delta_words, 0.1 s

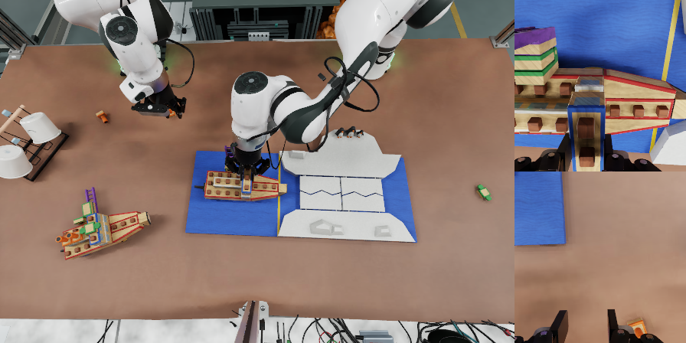R -311 762 484, 0 100 0, -100 0 6, 41. L -45 758 248, -6 96 -26, 100 5 -5, 31. Camera 936, -2 94 33, 100 2 0

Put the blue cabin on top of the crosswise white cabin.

R right 0 open 1 L right 0 tipaway 0 close 31
